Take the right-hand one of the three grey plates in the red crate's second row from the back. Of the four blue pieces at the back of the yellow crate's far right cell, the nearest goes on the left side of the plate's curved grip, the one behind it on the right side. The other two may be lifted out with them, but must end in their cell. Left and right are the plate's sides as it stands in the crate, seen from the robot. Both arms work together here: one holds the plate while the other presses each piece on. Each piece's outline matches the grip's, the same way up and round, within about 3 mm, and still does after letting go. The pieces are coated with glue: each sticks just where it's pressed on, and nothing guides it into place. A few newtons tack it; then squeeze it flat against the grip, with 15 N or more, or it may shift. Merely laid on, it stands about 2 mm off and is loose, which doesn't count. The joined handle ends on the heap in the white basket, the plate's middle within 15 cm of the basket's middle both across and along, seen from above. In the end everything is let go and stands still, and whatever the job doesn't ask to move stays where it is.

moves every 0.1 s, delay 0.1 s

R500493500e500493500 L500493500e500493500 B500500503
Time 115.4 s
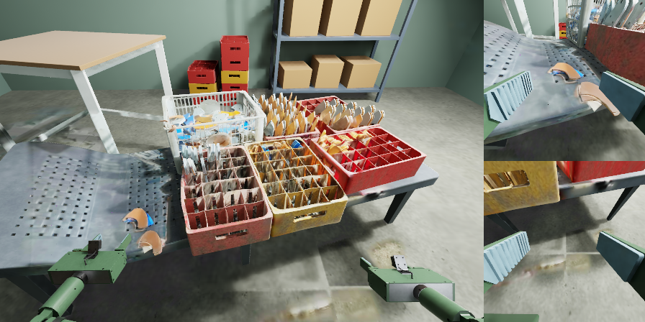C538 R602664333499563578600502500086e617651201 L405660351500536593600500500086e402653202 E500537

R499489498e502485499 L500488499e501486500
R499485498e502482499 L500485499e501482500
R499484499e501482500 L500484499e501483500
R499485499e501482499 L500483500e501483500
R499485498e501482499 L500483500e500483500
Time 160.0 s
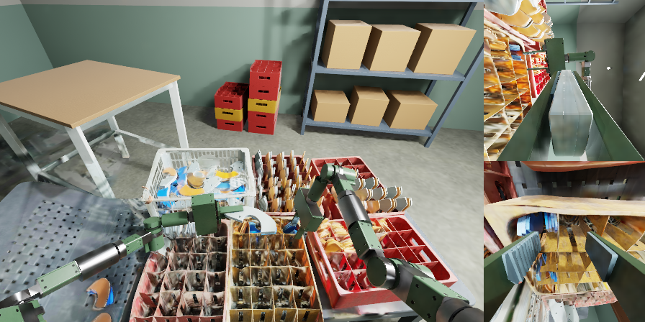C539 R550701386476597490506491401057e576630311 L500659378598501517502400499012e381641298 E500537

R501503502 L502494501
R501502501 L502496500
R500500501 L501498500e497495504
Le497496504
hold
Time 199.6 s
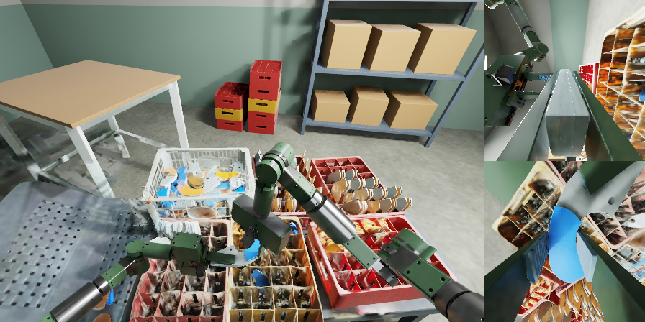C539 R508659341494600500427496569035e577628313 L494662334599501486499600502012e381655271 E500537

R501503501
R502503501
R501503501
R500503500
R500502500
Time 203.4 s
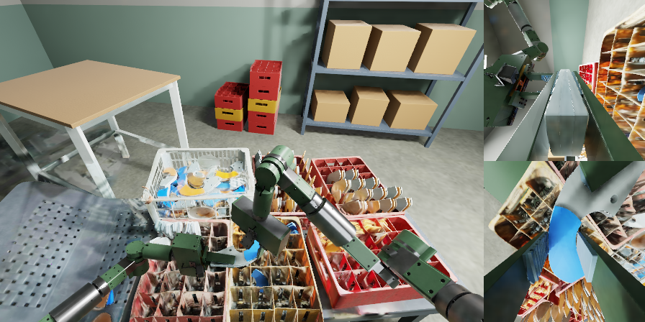C539 R508660341494600501427495568035e577629313 L494662334599501487499600501012e381656271 E500537

R500497500
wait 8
R500499500
R499498500
R499498500
hold
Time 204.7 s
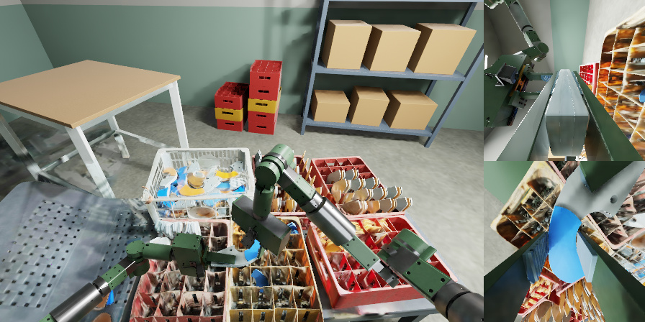C539 R508659341494600500427496568035e577629313 L494662334599500487500600501012e381656271 E500537

hold
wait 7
R499499500500500500514 L499502500
R498500498 L499504500499500501490
R498494498500500501506 L500502500
R499487499 L500501500
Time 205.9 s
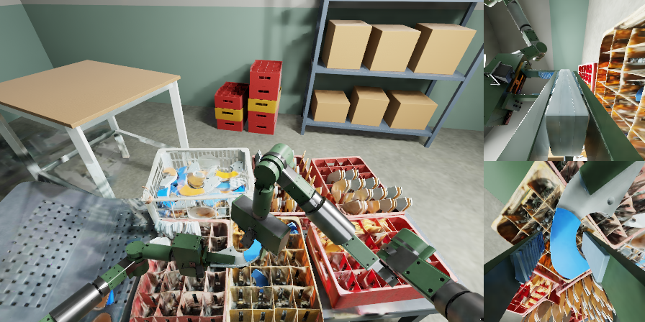C539 R508659341494600500427496569048e577628313 L494663335599501487499600500012e381656271 E500537

R501483500
R503481501500502500500
R507487503501506499500 L499499502499499500490
R511495505501509499500 L499498504498499500490
R512498505500511500494 L496497508489498501490
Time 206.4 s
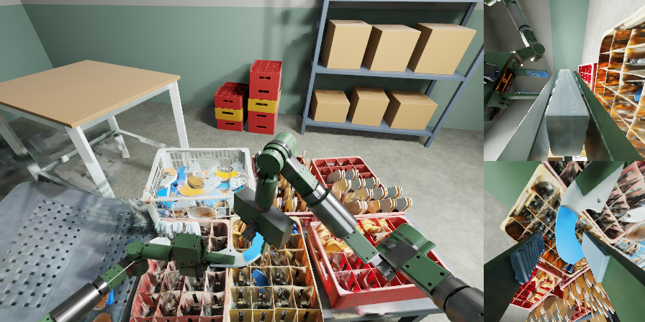C539 R509651341494600501432495573048e576626315 L493663335599501487499600499012e380655271 E500537

R512497504500511500494e510498503 L493496512480497502490
R511497504501510499494e510497504 L490494516475496502490
R511497505501510499495 L488491519472495502490
R510497504501511500494 L488491520471495502490
R511497504501511500495 L488493520471495502490
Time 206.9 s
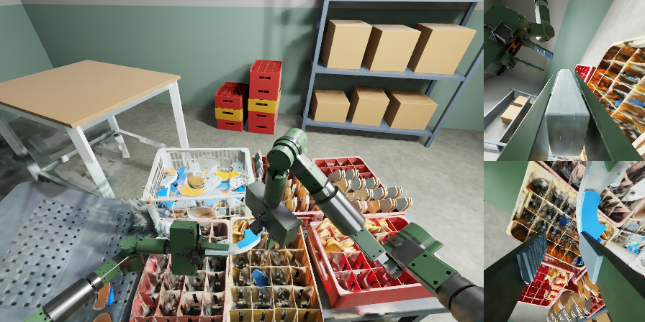C539 R515649343495600503448495585040e580625316 L488660343600501495497590456012e376653274 E500537

R511497504500510500495 L487493520471495503490
R511497504500510500495e510497503 L487493521470495503490
R509502505501511500494e511498502 L487493521470495502490
R507506505501511500495 L487493520471495502490
R504517504501510499494 L487495521471495503490
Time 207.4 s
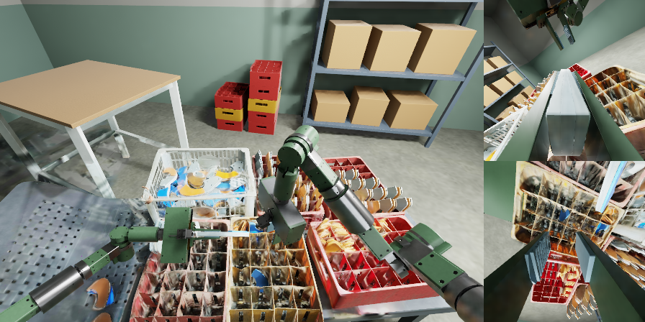C539 R521649346496600505468494594032e584626316 L482656353600505503500550413012e367647279 E500537

R503527503500510499495 L487496522470494503490e479478519
R502530503500510499494 L488496520470495501490e482479517
R502530503501510499495 L488497517471496499490
R501530503501510500494 L491498513471497497490
R501530503500510500495e506510491 L494499510471498495490
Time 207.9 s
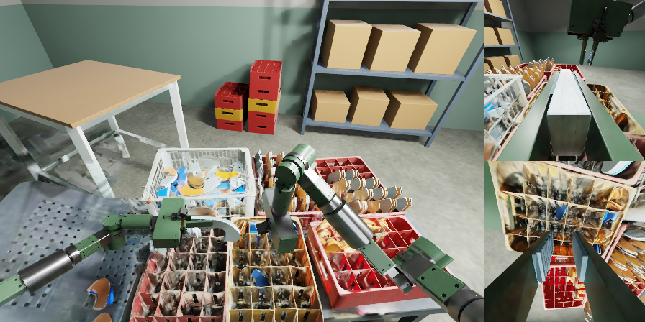C539 R522661348498600507485492599024e585632311 L476654362599510508508499400012e360639286 E500537

R501531502500509500495e506509492 L493500511470498495490
R500531503500507500500 L493500512470497495490
R499533501500504499500 L493500512471497495490
R498534499 L493501511470497495490
R497534499 L493500512470497495490
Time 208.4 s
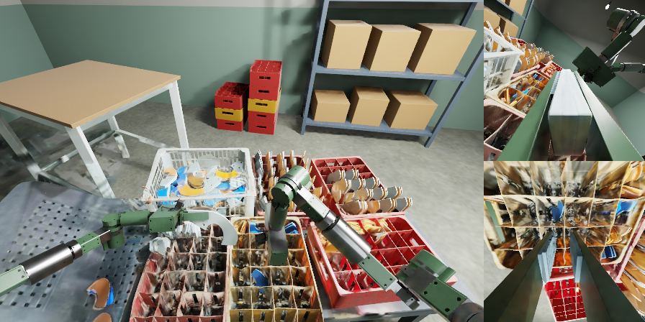C539 R522680349500600508500492600018e588638305 L472654369599505509510438422012e359635291 E500537

R497534499 L493500512471497495490
R497531499 L493500513470496495490
R497528499 L493501513470496495490
R499522499 L493501512471497495490
R501518500 L493500511471497494490
